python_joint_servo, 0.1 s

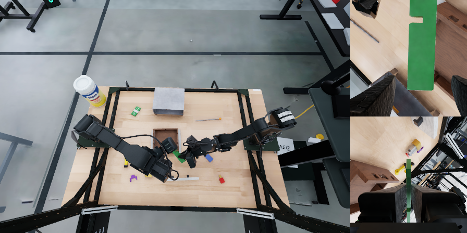R joints 16 100 44 30 3 53, -118 -11 115, -20 87 -45, -67 21 72, 6. L joints -27 111 99 -71 -38 31, -91 66 188, 47 -38 -80, -39 72 -57, 43. Camera -243 14 920, 40 1 -92, 2 -100 0
right.servo_j([0.278, 1.750, 0.761, 0.527, 0.046, 0.933])
right.gripper.move(0.006)
left.servo_j([-0.475, 1.933, 1.732, -1.242, -0.658, 0.546])
left.gripper.move(0.043)

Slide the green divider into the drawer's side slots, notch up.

right.gripper.move(0.000)
left.servo_j([-0.466, 1.880, 1.679, -1.237, -0.625, 0.535])
left.gripper.move(0.080)
